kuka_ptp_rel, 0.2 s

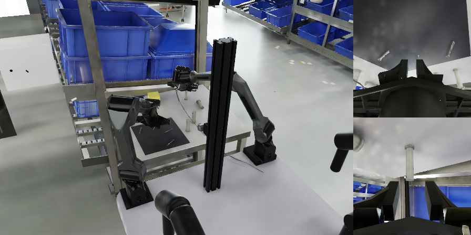R joints 35 126 -105 -51 63 91, 503 -134 86, 61 -42 -67, 58 82 1, 36. L joints -35 86 -42 11 17 -12, 296 109 37, 48 -30 -82, 52 85 -1, 15. Camera -811 448 870, 77 -31 -56, -38 -93 0

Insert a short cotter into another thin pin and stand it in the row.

R: PTP_REL {A1 -0.08, A2 0.03, A3 0.15, A4 0.01, A5 -0.07, A6 0.09}
R: GRIP(36.2)
L: PTP_REL {A1 1.34, A2 1.99, A3 -2.50, A4 -3.82, A5 0.62, A6 5.08}
L: GRIP(16.2)
